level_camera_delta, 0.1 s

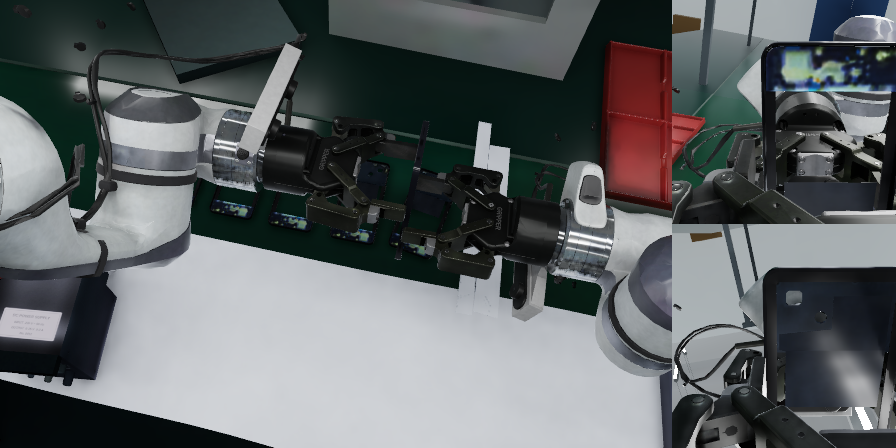R 86 635 351, -97 0 23, -22 -17 -96, 77. L 85 590 359, 98 -1 -21, -21 -18 -96, 88. Camera 947, 0 89 46, 100 0 0

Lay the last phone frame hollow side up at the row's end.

R500500500500500500460 L500500500500500500496
